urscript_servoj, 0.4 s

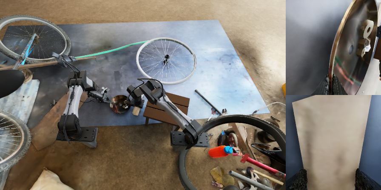R joints 44 181 118 -26 -2 56, 324 0 19, -1 2 -100, -23 -97 -1, 53. L joints 8 189 115 -37 49 27, 352 230 27, -13 -79 -60, -10 -59 80, 5. Camera -185 -40 1179, 47 0 -88, 4 -100 2
servoj([0.7604, 3.1634, 2.0631, -0.4617, -0.0271, 0.9826]) # right
rq_move(111) # right
servoj([0.1481, 3.3027, 2.0065, -0.6373, 0.8603, 0.4676]) # left
rq_move(241) # left

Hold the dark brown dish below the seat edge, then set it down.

servoj([0.7593, 3.1711, 2.0739, -0.4737, -0.0110, 0.9884]) # right
rq_move(124) # right
rq_move(255) # left
